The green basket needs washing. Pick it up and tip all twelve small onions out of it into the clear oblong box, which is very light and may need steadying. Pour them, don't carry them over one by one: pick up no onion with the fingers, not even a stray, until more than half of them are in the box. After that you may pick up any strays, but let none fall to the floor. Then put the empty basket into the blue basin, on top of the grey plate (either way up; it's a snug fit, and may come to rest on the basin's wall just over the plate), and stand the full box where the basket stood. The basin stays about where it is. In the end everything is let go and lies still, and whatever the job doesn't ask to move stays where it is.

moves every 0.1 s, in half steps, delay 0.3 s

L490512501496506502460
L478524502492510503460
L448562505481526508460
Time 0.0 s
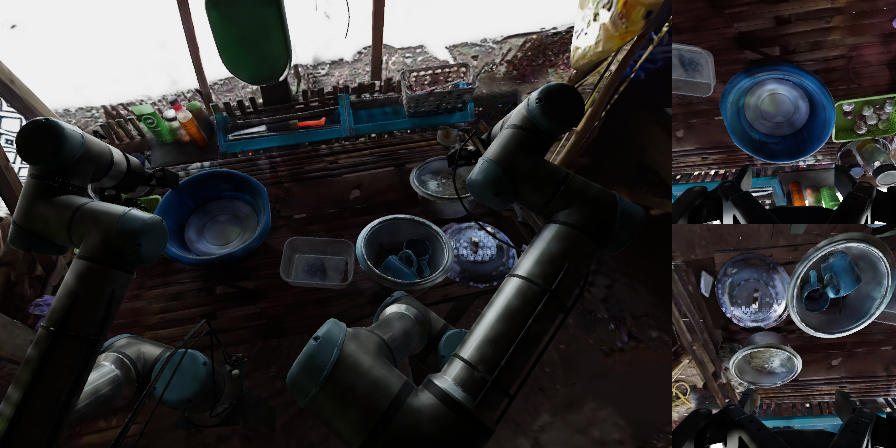C557 R578659393496589545400500491088 L398661381498589546400501494088

L423594509469542513490
L395632514460558520460
L377656515454570524467
L363674517455578530477
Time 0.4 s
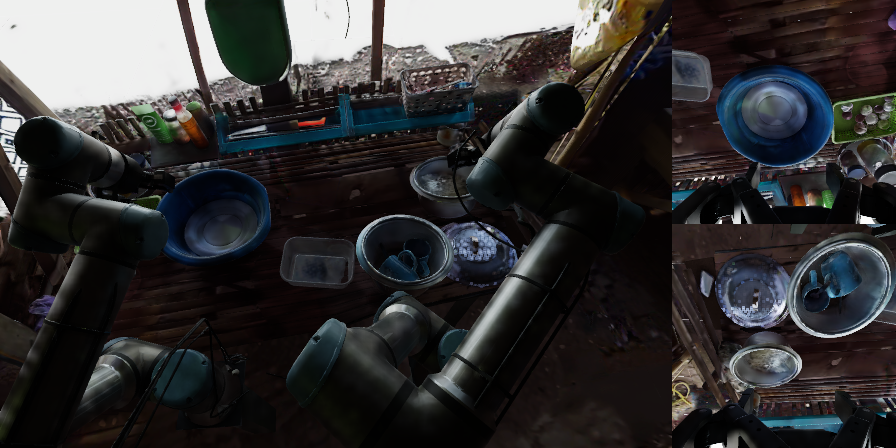C557 R578659393496589545400500491088 L396664381498590544400499498066

L355682517455582534477
L349686516457584540488
L343686514460584544500
L340684513462582550500
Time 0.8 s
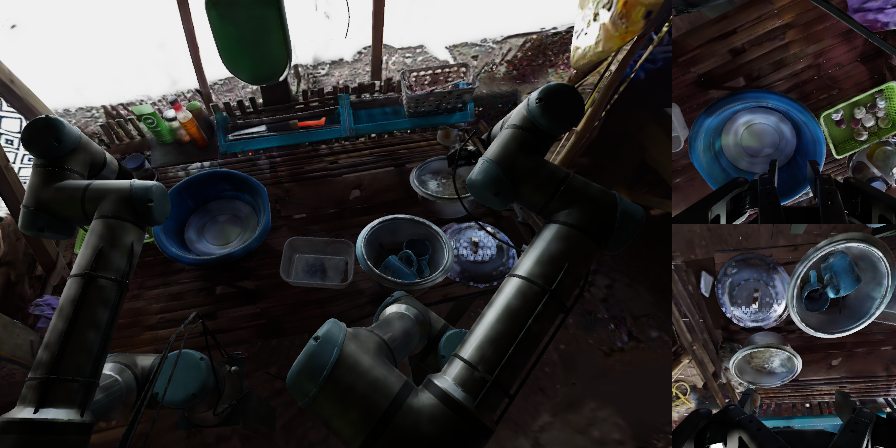C557 R578659393496589545400500491088 L382681383498596527404490526031

L337682513467580553500
L338682513471578561500
L339682515474576567500
L353678518480572570500
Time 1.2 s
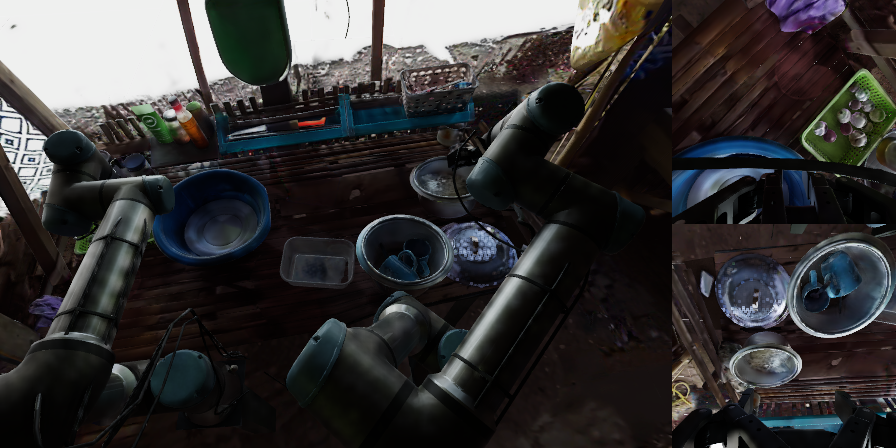C557 R578659393496589545400500491088 L363703385487598514422481559024

L365672518485568574500
L397642517490554563500
L425612513495542553500
L457572508497526536500
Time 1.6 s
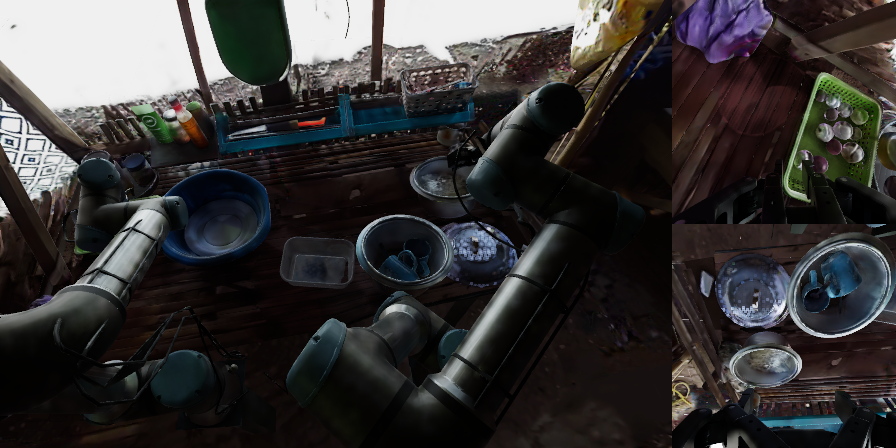C557 R578659393496589545400500491088 L344725388465593511451471583024

L476542502498516522500
L488522501499508512500
L494512501499504506500
L498506500
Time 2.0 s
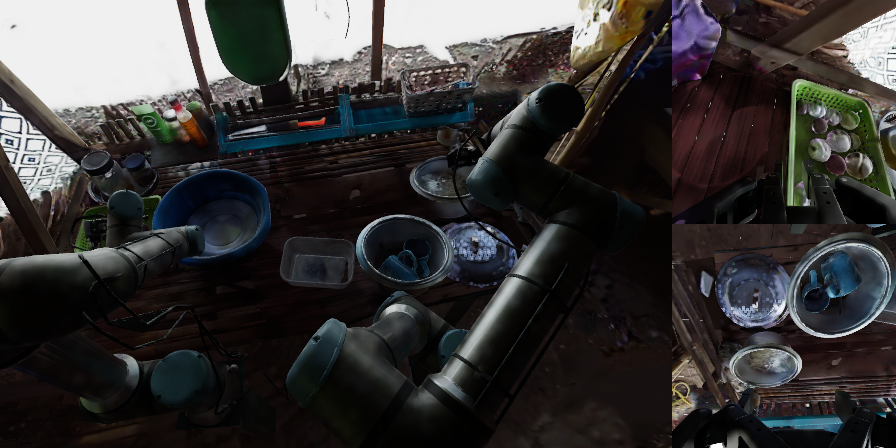C557 R578659393496589545400500491088 L334740390447583517475465591024

L500504500
hold
hold
hold
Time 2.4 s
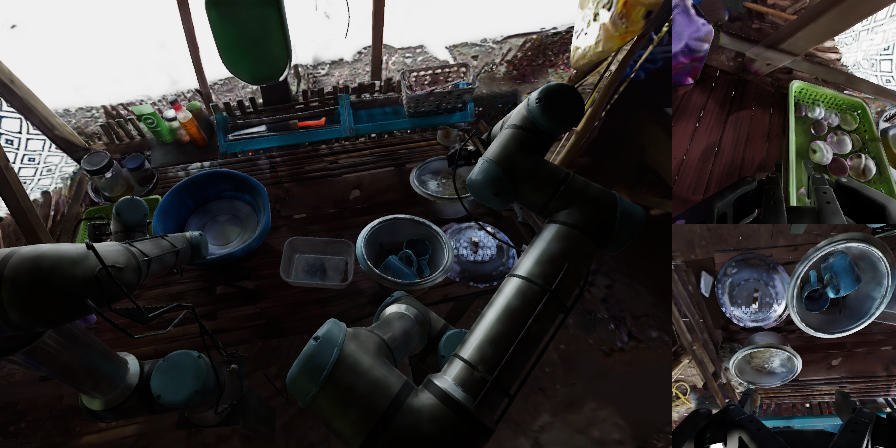C557 R578659393496589545400500491088 L333742390444581518479465591024

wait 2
L492510503
L482522506
L471540509
L459552514
L457554514
L459554514
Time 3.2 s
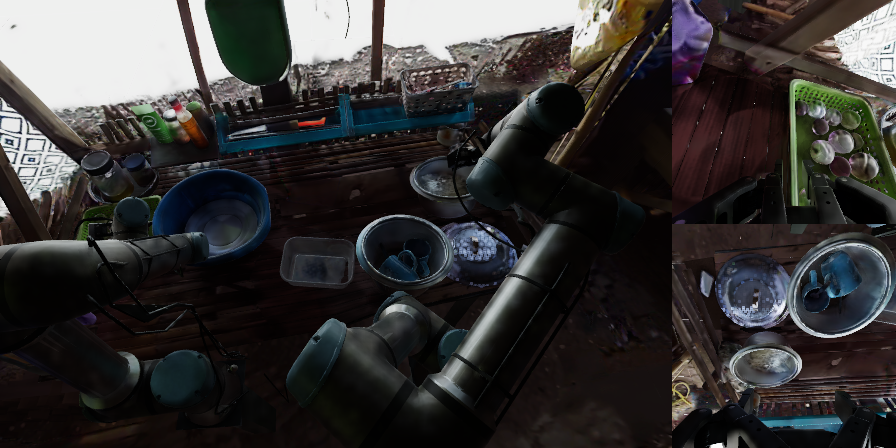C557 R578659393496589545400500491088 L332743390444581518479465592024

L467544511
L473536509
L480524506
L488514503
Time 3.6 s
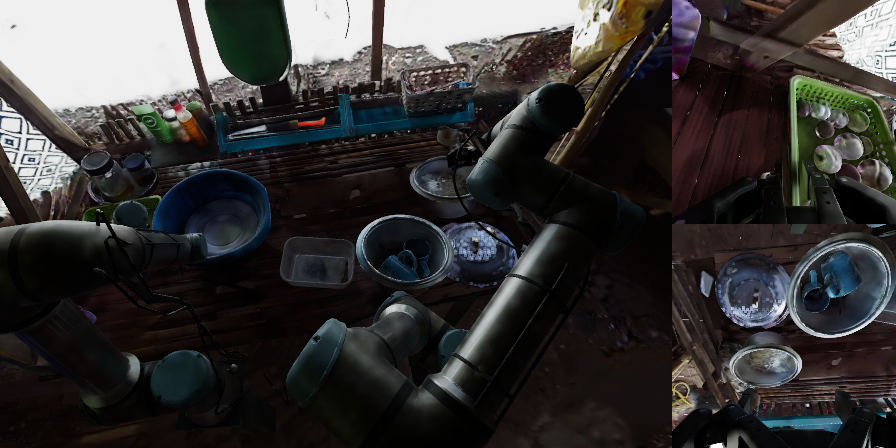C557 R578659393496589545400500491088 L328750392444581518479465592024

L492506503
L496502502
L496500502
hold
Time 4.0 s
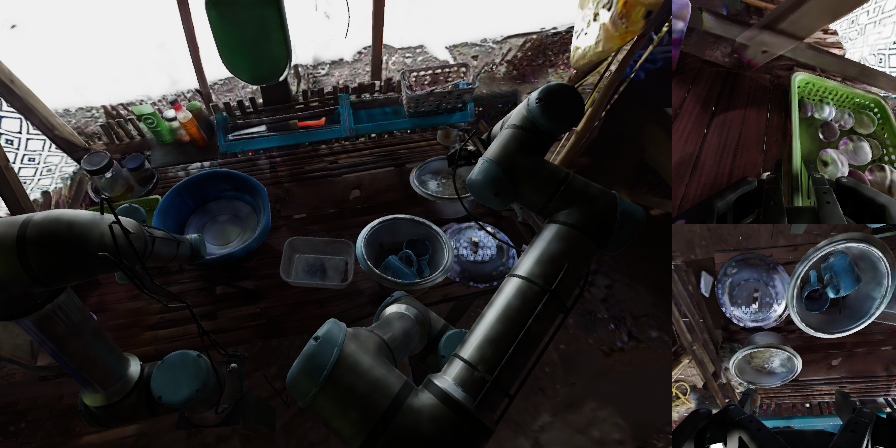C557 R578659393496589545400500491088 L325753393444581518479465592024

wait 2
L498498502502500500476
L498498504502500500476
L499498506502500500476
L499498508
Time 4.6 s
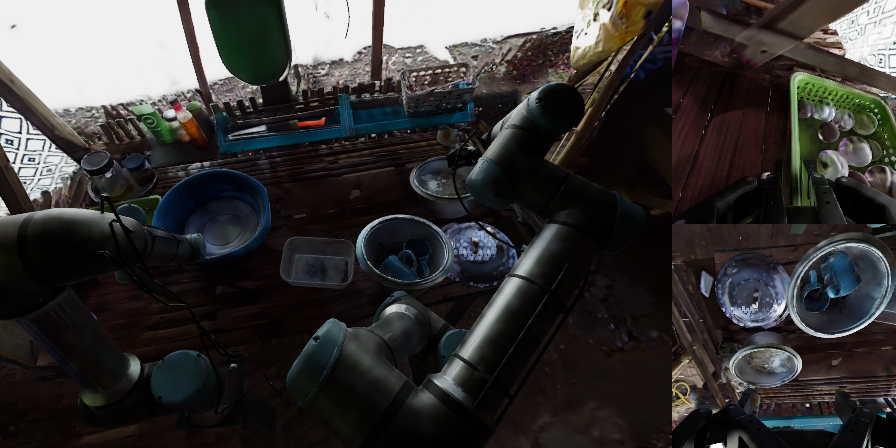C557 R578659393496589545400500491088 L325753393444581518479465591024

L499494506500500498490
L500490504
L500468500
L500448498502500496500
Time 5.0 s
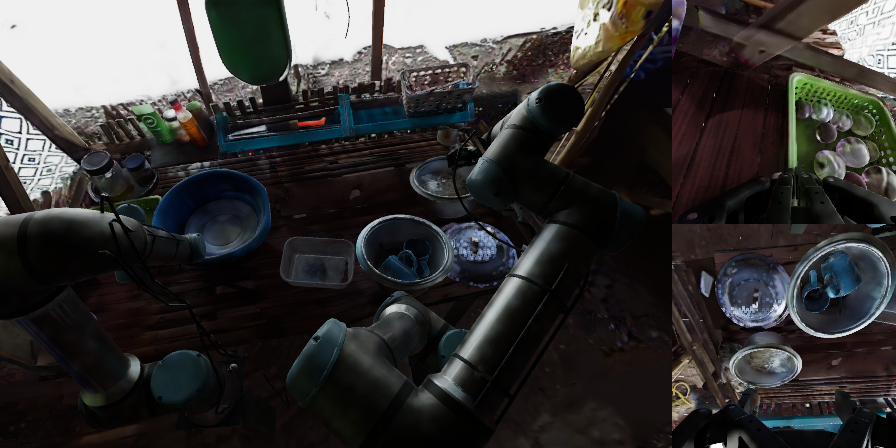C557 R578659393496589545400500491088 L324753394444581519479464591004

L500406496503500490496
L502374496504502482496
L507342491507504469496
L511322487508508461496
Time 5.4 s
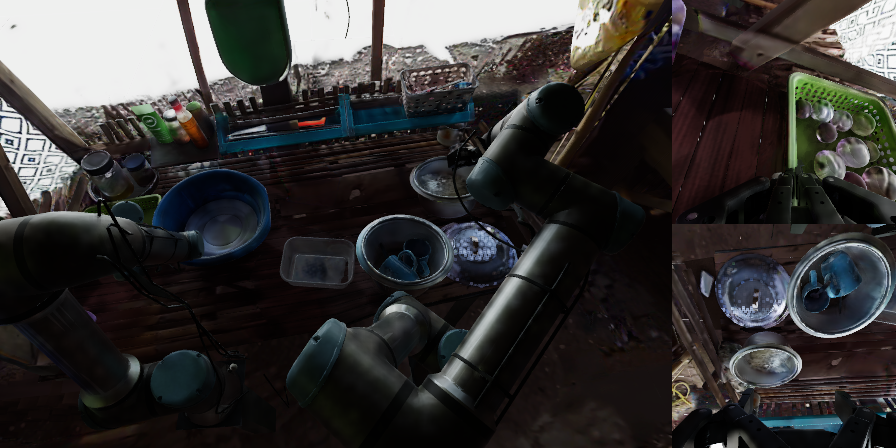C557 R578659393496589545400500491088 L324750394445582519479465591004

L524312476509516449496
L533308465511522443496
L556322453509530441496
L573336445509538441496
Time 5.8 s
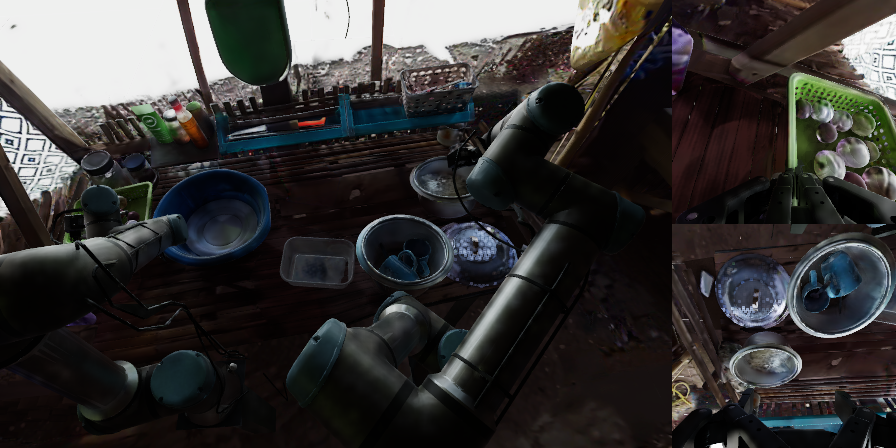C557 R578659393496589545400500491088 L325734393455587521476465591004

L574372449506536451496
L568402456504532461496
L547436470504522476496
L530460481503512486496
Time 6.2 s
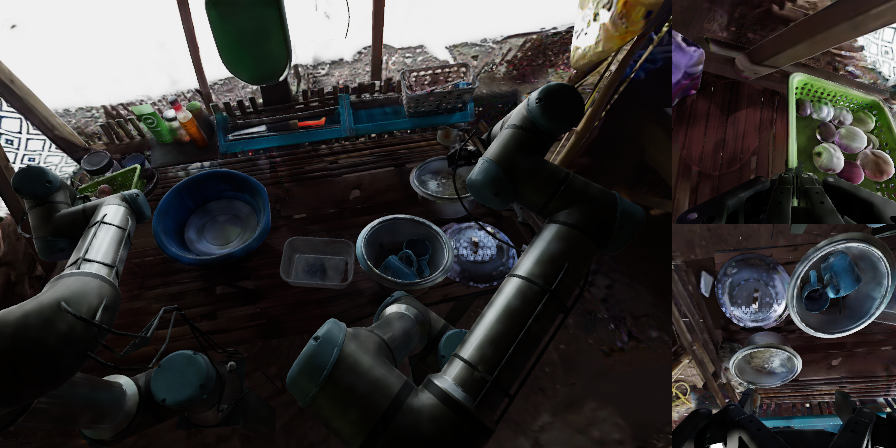C557 R578659393496589545400500491088 L330713388480594528479468592004

L517478490501506492496
L510488495
L506494497
L504496498
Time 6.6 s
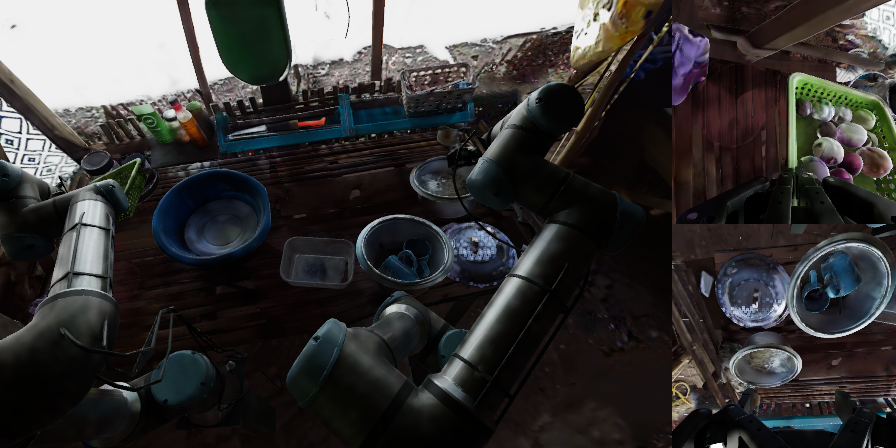C557 R578659393496589545400500491088 L337704384495595530484469594004

hold
hold
hold
hold
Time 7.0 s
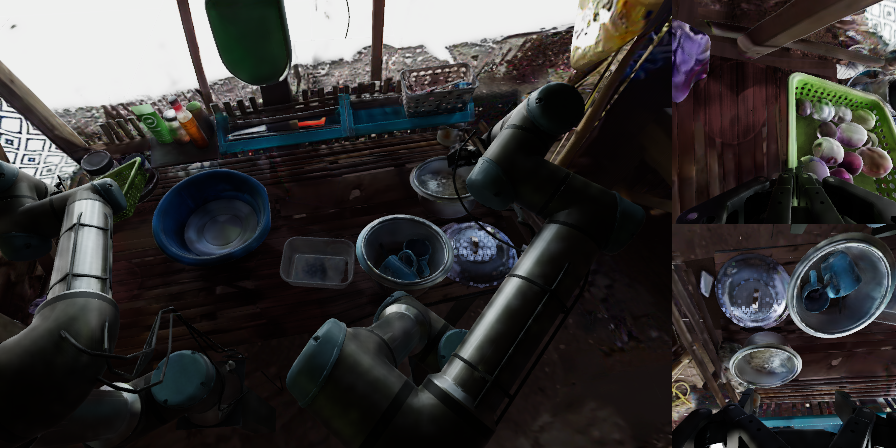C557 R578659393496589545400500491088 L337703384497595531485469594004

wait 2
L508496497500504500496
L518492494500506500496
L545478484500514496496
L570468475497522494496
L605454462497534490496
L632442452497542486496
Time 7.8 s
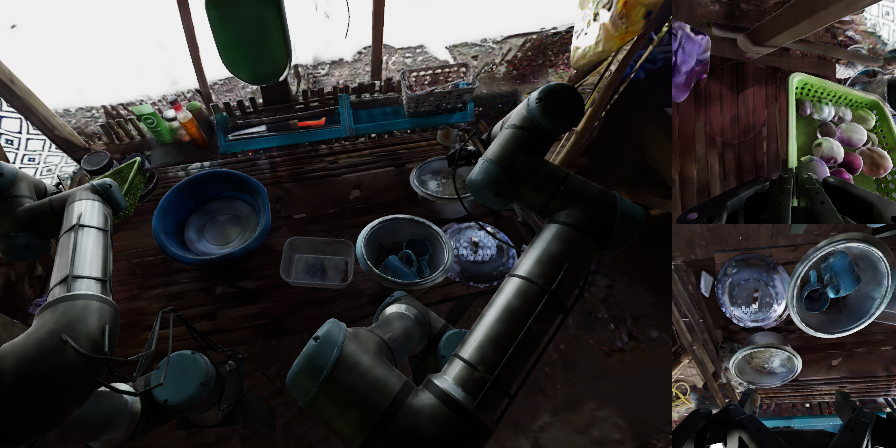C557 R578659393496589545400500491088 L338702383497595531486469594004

L653440442497552486496
L667442434497556486496
L676450428495562488496
L680460423495564488496
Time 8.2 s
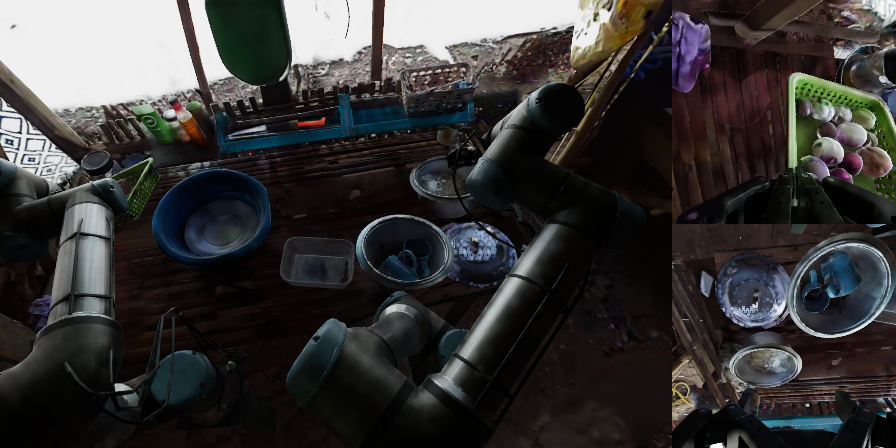C557 R578659393496589545400500491088 L349697380504595530496470595004

L681472417495566490496
L683480415495568492496
L683492411495570492496
L682500409495570494496
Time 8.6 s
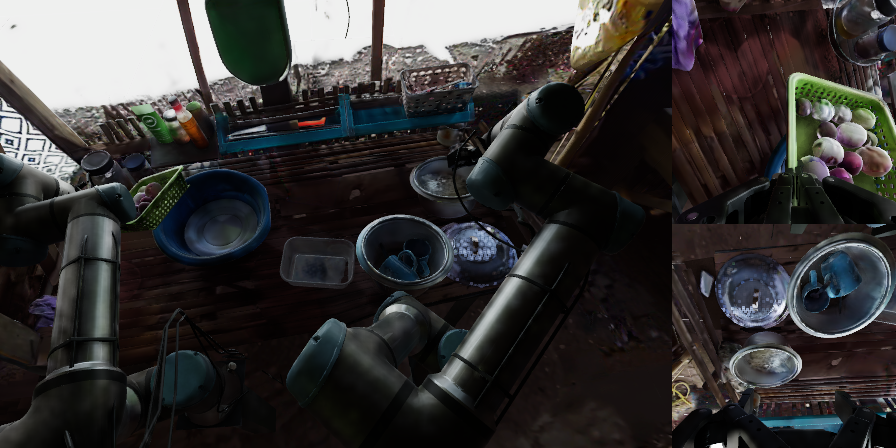C557 R578659393496589545400500491088 L370690372516595526518471594004

L682508409493572495496
L680514409493572495496
L681522411491574495496
L681530415491574495496
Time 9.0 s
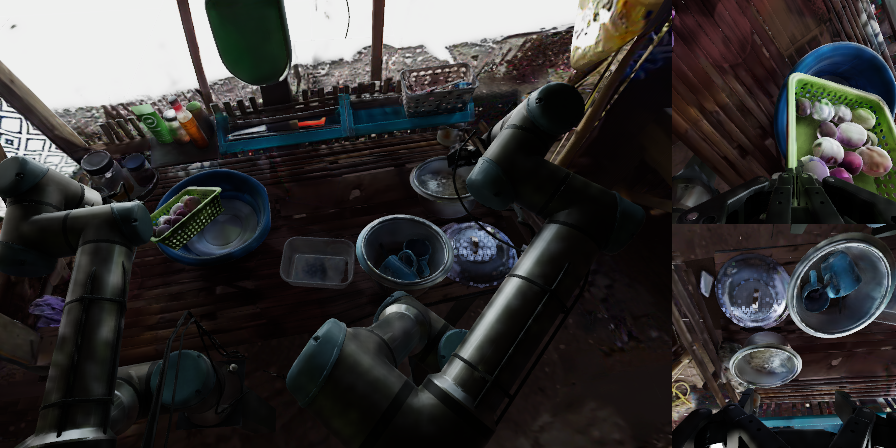C557 R578659393496589545400500491088 L392688362525595519543472586004

L682538421489576495496
L682544425489576495496
L681556435488578495496
L680566443488580495496
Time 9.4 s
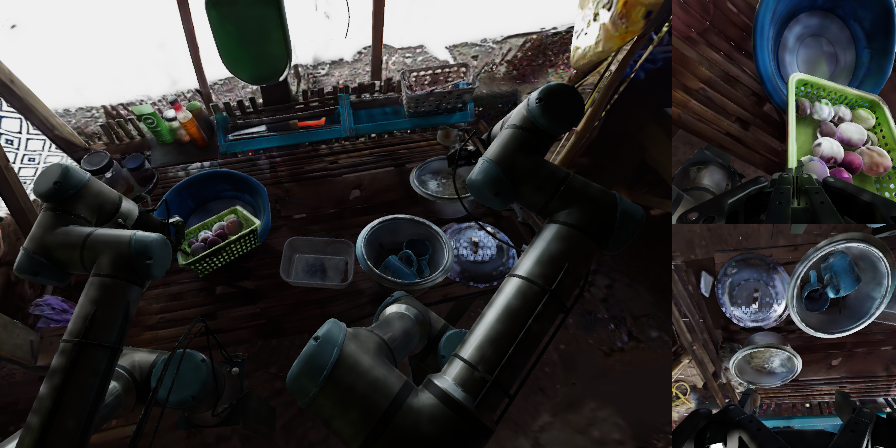C557 R578659393496589545400500491088 L414690352531595507567473569004

L669586458486578497496
L660602469486576497496
L637610481486568499496
L616612491488560501496
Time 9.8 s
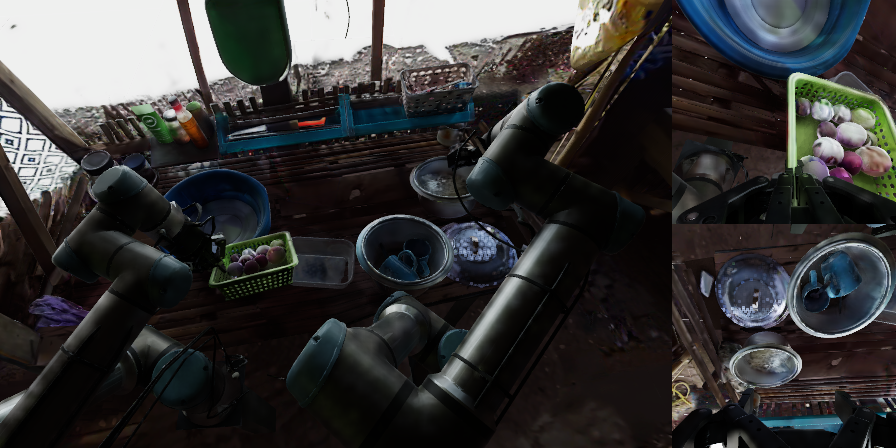C557 R578659393496589545400500491088 L436696344533594493585474546004

L584594496490546501496
L560574498492534501496
L538550499494522501496
L522530498496512500496
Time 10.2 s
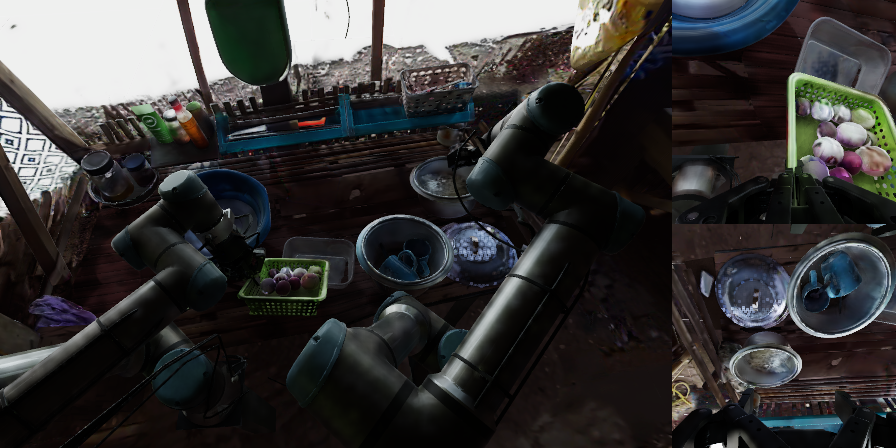C557 R578659393496589545400500491088 L453708342529593479595475521004

L512518499498508500496
L506510497
L502506498
L502504498
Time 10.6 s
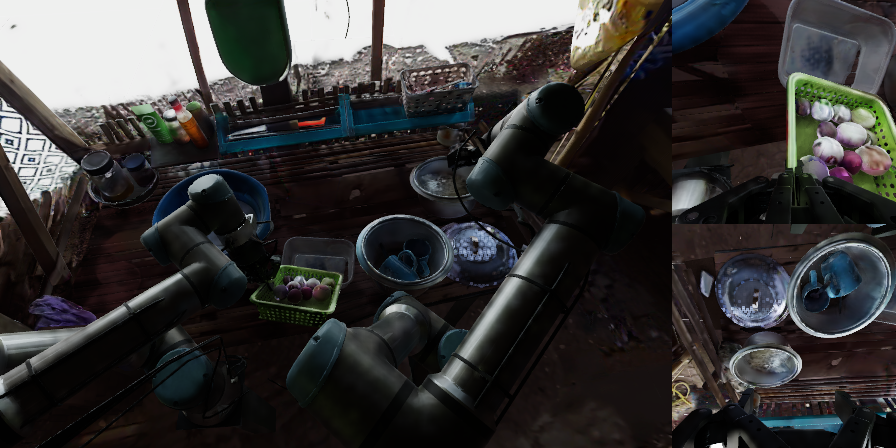C557 R578659393496589545400500491088 L458715342526593473596476511004

hold
hold
hold
hold
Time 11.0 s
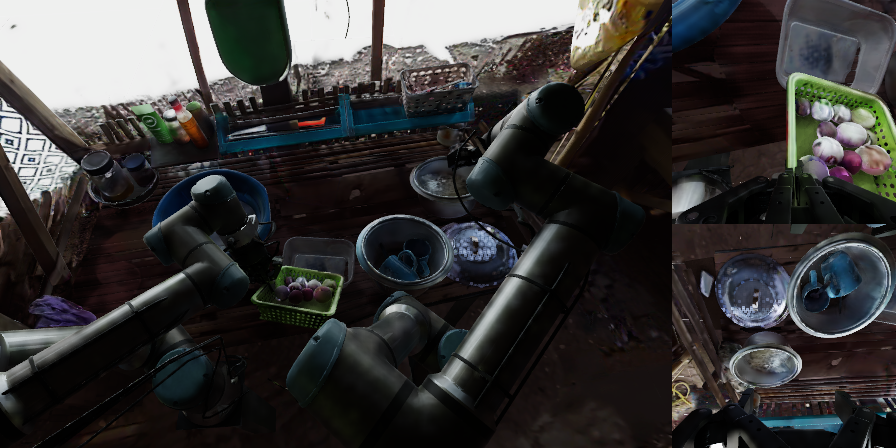C557 R578659393496589545400500491088 L459716342526593473597476510004

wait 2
L500498504496498500496
L501496506492498501496
L501492516478498504496
L504486526466498505496
L505482538455498508496
L508478545447498509496
L509478551441498509496
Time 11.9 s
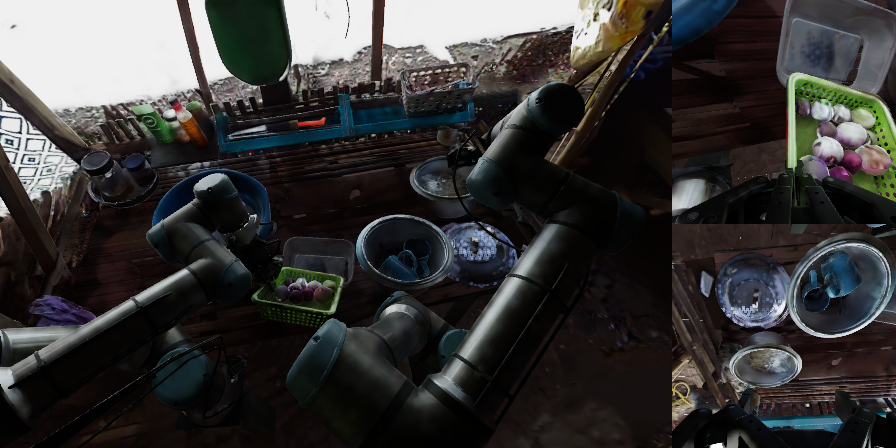C557 R578659393496589545400500491088 L459716342525592469597477511004

L509480555438498508496
L509480555442498507496
L509480553446498507496
L508480547452498506496
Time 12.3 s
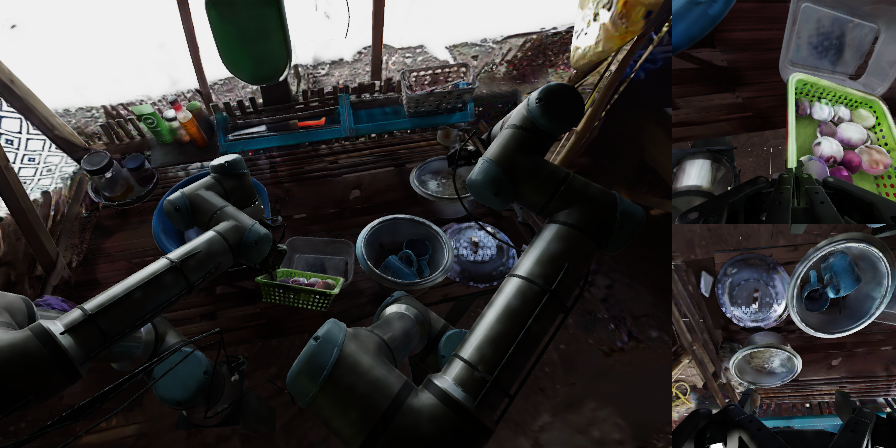C557 R578659393496589545400500491088 L460714347522584450597484515004

L506480544456500506496
L506482540460500506496
L505484538462500505496
L505486538464500505496
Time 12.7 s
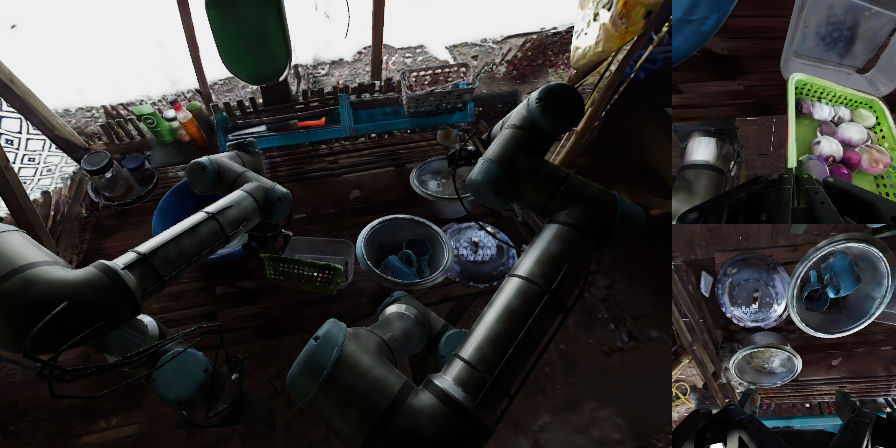C557 R578659393496589545400500491088 L461712353520571433598491519004

L505488538464500505496
L505490538466500505496
L505490538466498505496
L505492538466498505496
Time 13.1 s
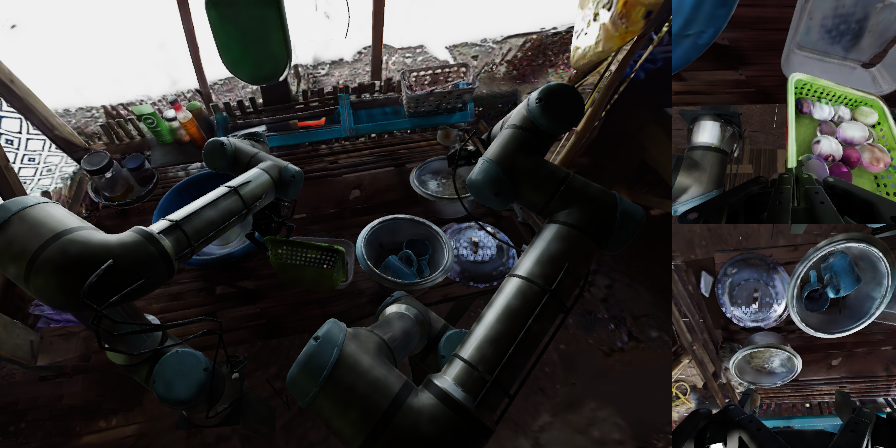C557 R578659393496589545400500491088 L462710357518560422598496520004

L503492538464498505497
L504494540464500505497
L504496540464500505497
L503498538466500505497
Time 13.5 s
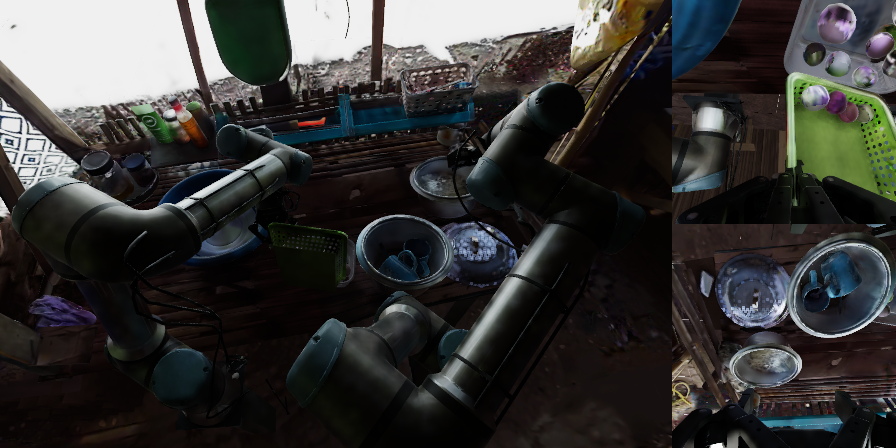C557 R578659393496589545400500491088 L463709362517548414598501520004

L505498536468500505497
L503500530474500504497
L502500524480500504497
L501500516488500503497
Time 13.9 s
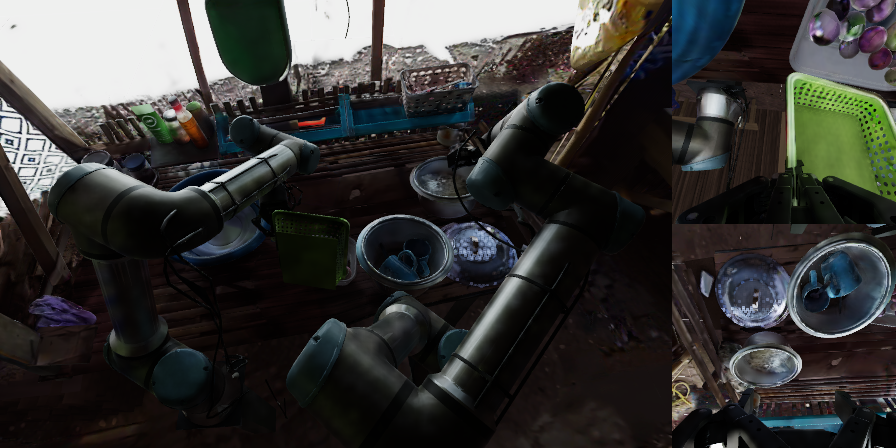C557 R578659393496589545400500491088 L463708366516536408598507520004

L501500510492500501497
L499500506
hold
hold
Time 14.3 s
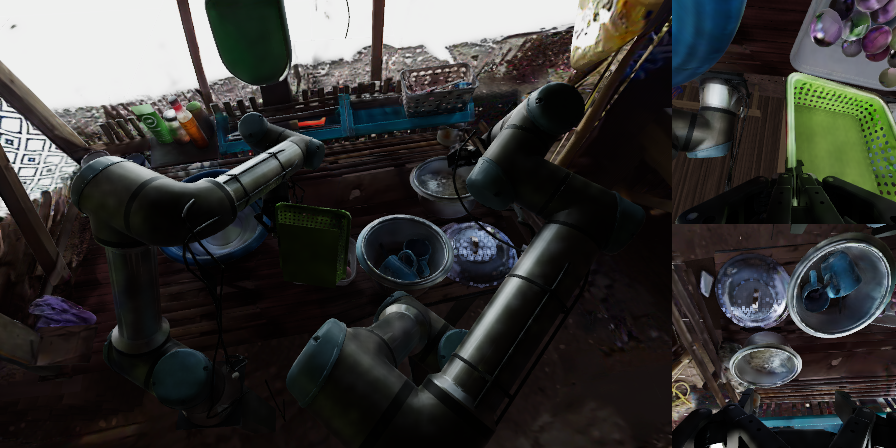C557 R578659393496589545400500491088 L464708369515528405598510519004

hold
hold
hold
hold
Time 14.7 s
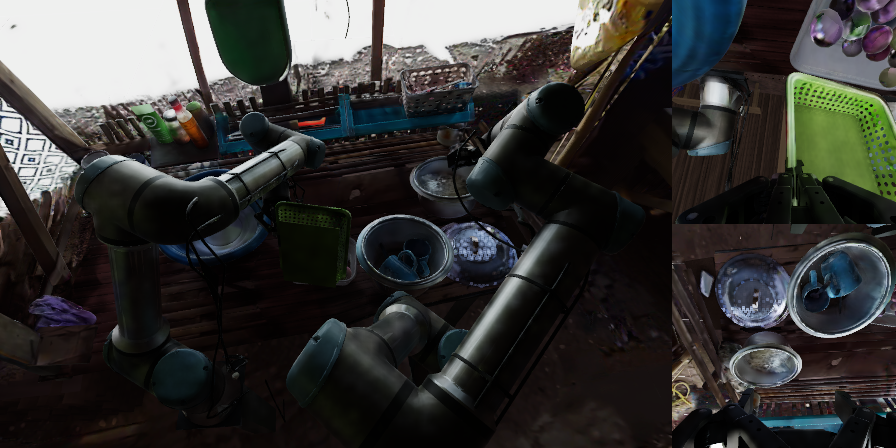C557 R578659393496589545400500491088 L464708369515526405598510519004

hold
L500488496510500499497
L497478494518498498497
L489448491542498494497
L481422488561496490497
L457404496583496488497
L434392506597494487497
L398398527607494486497
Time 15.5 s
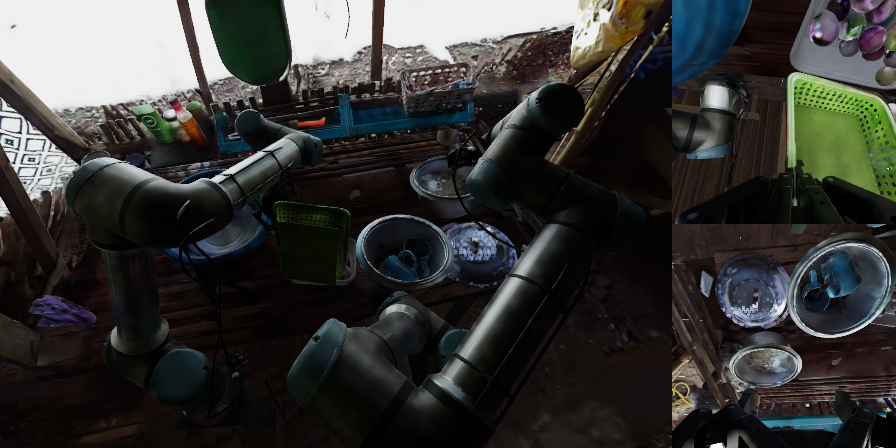C557 R578659393496589545400500491088 L463706369516533407598508520004

L370406546611492488497
L340432569615490487497
L319452587616490489497
L306484600614488492497
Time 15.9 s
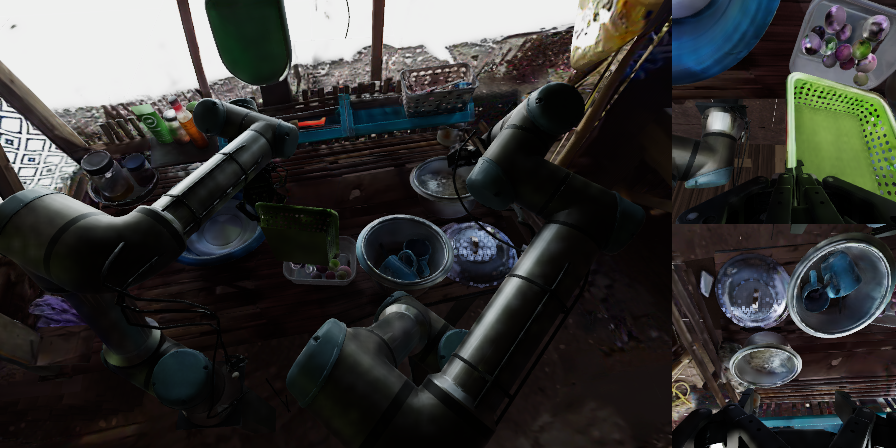C557 R578659393496589545400500491088 L456694370520564426597494522004

L297506611610488494497
L296530615606488496497
L294546617600488499497
L297568613595488501497
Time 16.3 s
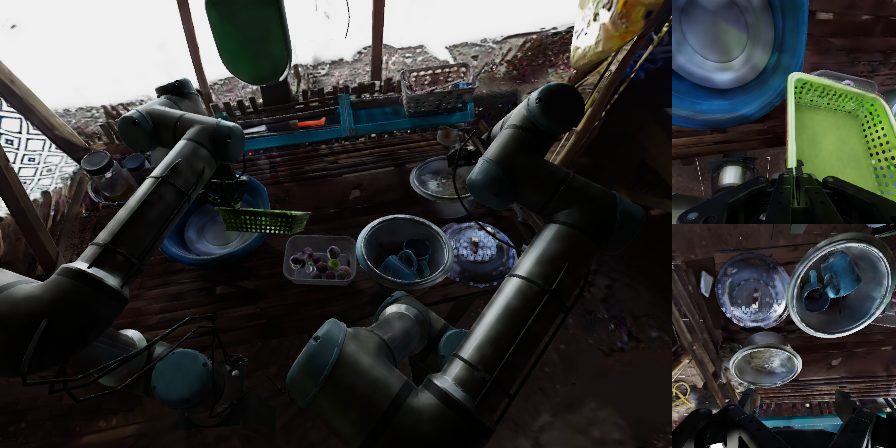C557 R578659393496589545400500491088 L435688380527590465596479519004

L299586607591488502497
L314602591581488503497
L324612578573488503497
L361600557556492503497
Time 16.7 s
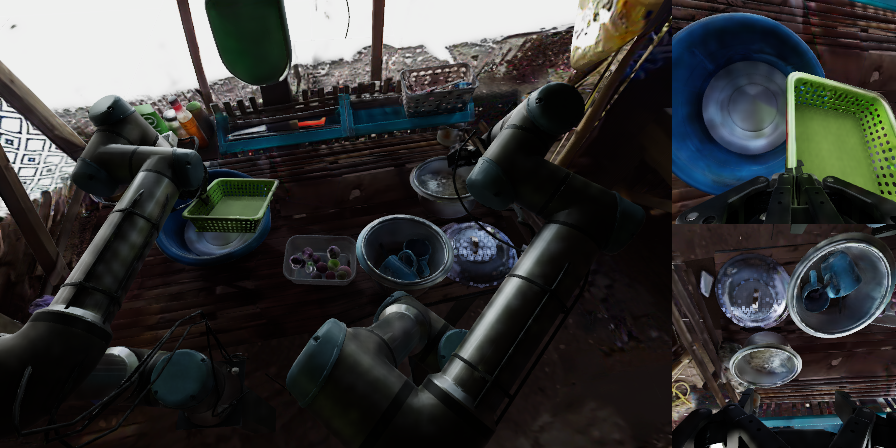C557 R578659393496589545400500491088 L411693395529595506595470513004

L393584540543494504497
L432556522526496504497
L461534512516498503497
L480518506508498501497
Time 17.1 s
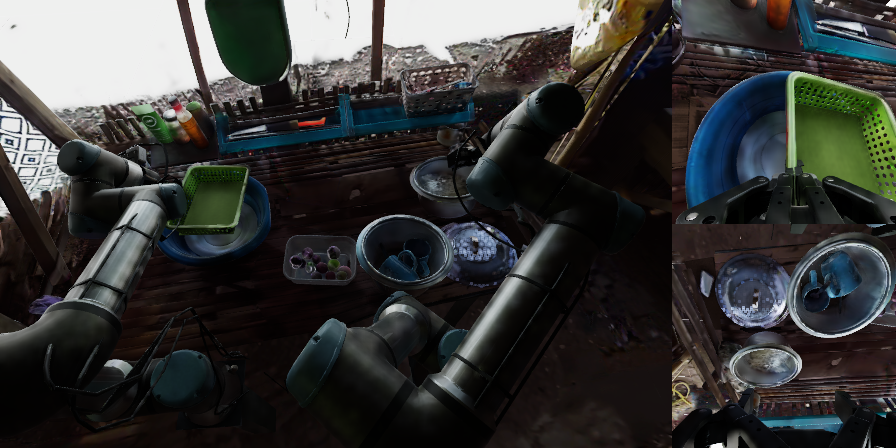C557 R578659393496589545400500491088 L390706405527589536594468508004

L490510503
L496506500
hold
hold
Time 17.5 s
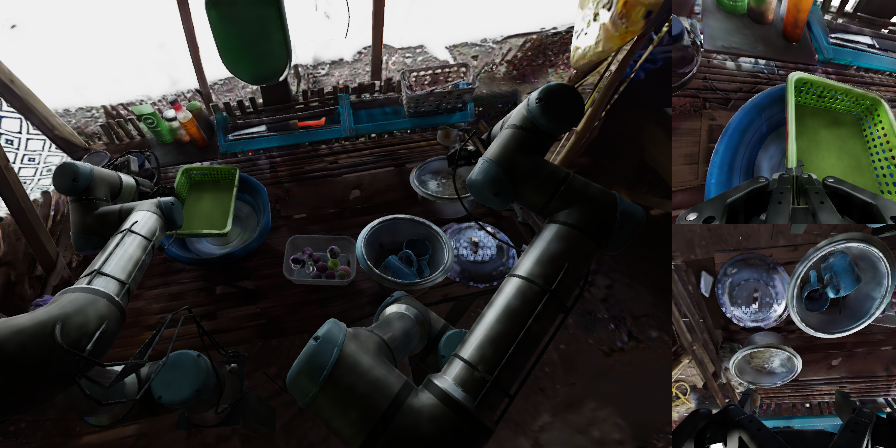C557 R578659393496589545400500491088 L384711408526586545595469506004

hold
hold
hold
hold
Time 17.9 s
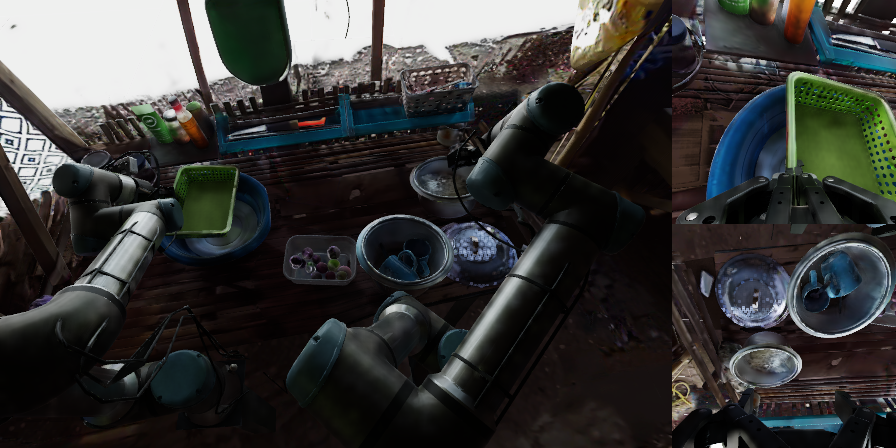C557 R578659393496589545400500491088 L383711408525586545595468506004

L504510500
L506522501
L508552503498502500497
L510580503496502500497
L508592503
L506594501
L504582502
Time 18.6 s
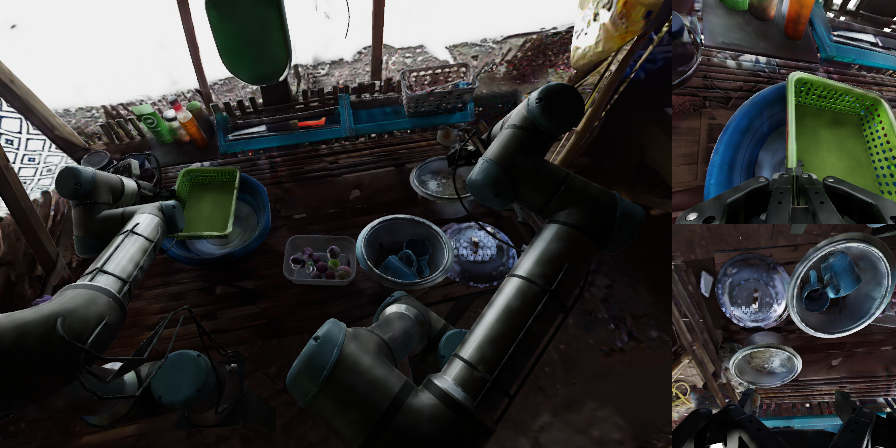C557 R578659393496589545400500491088 L384714408526586545595468506004

L504568500
L502550500
L502536500
L502522502
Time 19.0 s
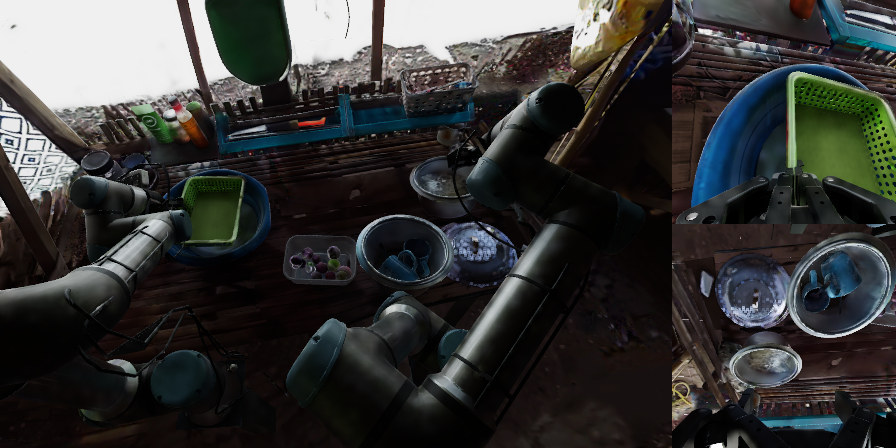C557 R578659393496589545400500491088 L384725408526586543595468506004

L500514502
L500508502
L500504500
hold
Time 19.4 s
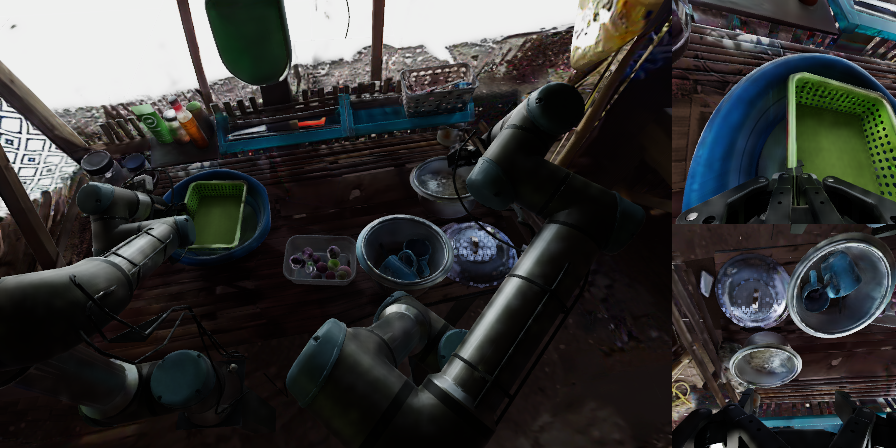C557 R578659393496589545400500491088 L385730408526586543595468506004

hold
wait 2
L500500502500500500524
L500500502500500500524
L500500502500500500524
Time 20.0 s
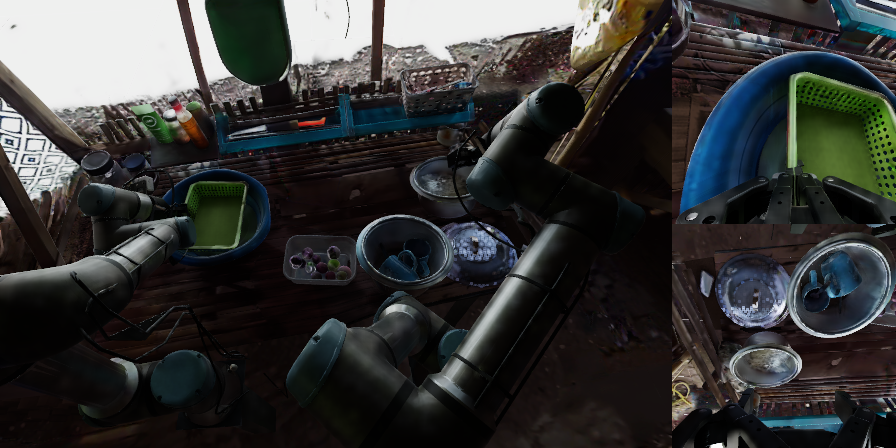C557 R578659393496589545400500491088 L385731408526586543595469506004

L500500502500500500524
L498494498500500500511
L497488494
L491470487
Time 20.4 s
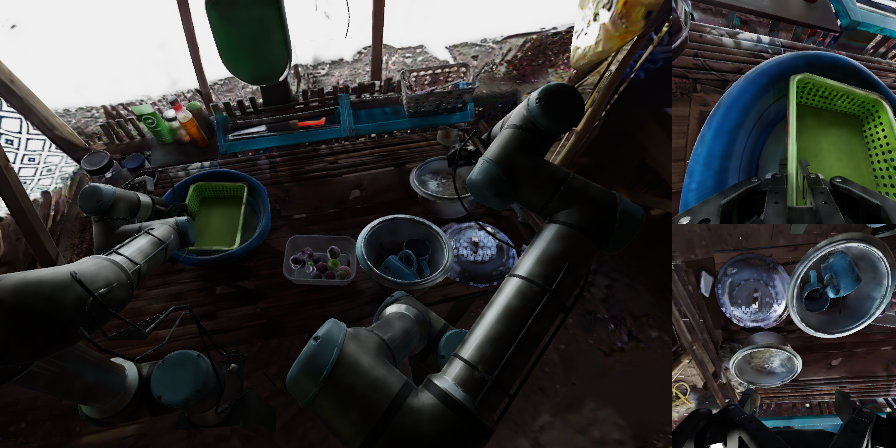C557 R578659393496589545400500491088 L385731408526586543595469506022

L486452477
L499426462498492500500
L514404451496484500500
L564400434492466497500
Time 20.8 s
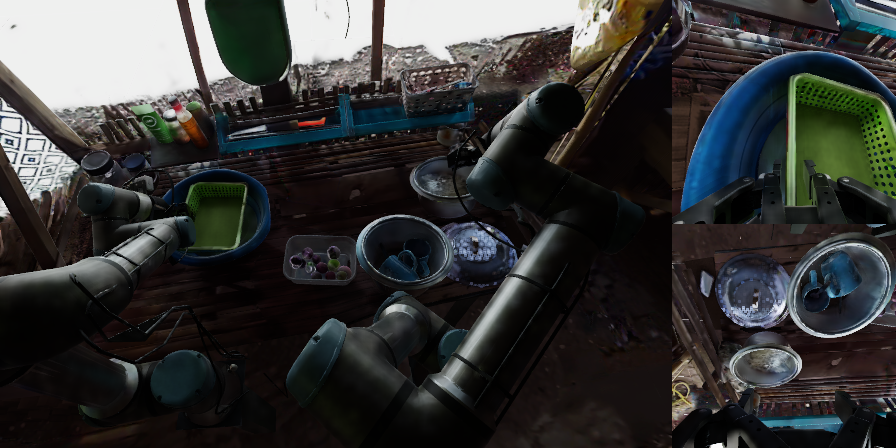C557 R578659393496589545400500491088 L384730407526587543595469506027

L611402423488450495500
L653424412485438493500
L680444403483430492500
L694468400483428490500
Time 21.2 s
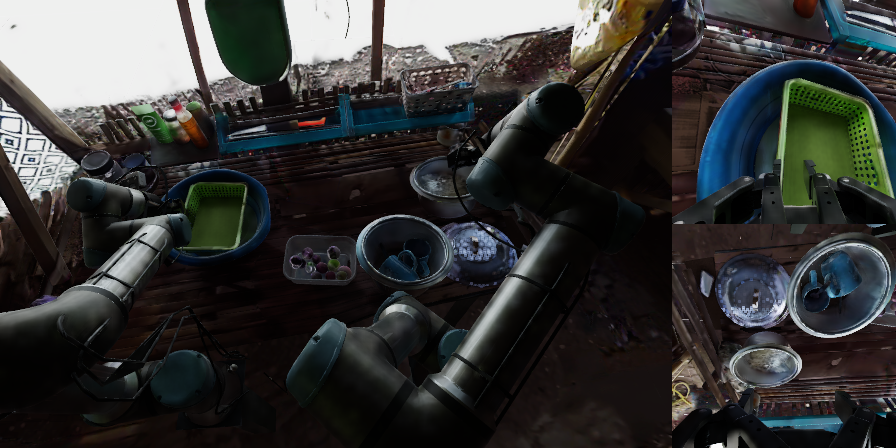C557 R578659393496589545400500491088 L387720402523587543594469513027

L699488397485426487500
L701508397487426485500
L704524399486426483500
L708540401488424483500
